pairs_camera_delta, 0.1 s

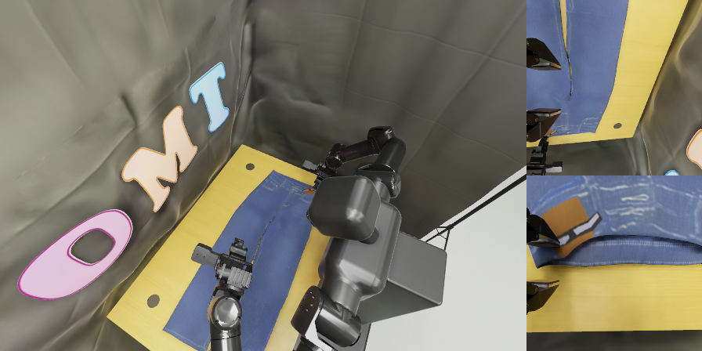R 321 62 1511, -9 46 88, 48 -76 45, 38. L -98 257 901, -8 -10 99, 38 -92 -6, 44. Camera 1309, 0 -57 -82

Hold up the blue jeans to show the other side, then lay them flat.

R: position x=-1 y=-13 z=-22 rotation rx=+0.3 ry=+0.1 rz=-0.3 grip=+2 | L: position x=+0 y=+0 z=+0 rotation rx=+0.0 ry=+0.0 rz=+0.1 grip=+1
